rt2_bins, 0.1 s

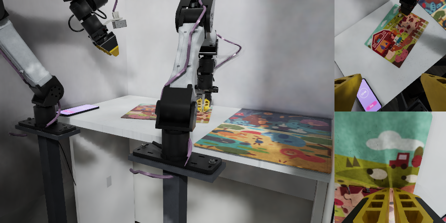R 424 -111 14, -1 5 -100, 36 -93 -5, 4. L 226 148 227, 45 -35 -82, -60 -80 1, 94. Camera -493 -505 260, 83 50 -25, 51 -86 0

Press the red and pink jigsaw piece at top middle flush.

0 128 129 127 129 127 128 203 128 128 128 128 128 128 1
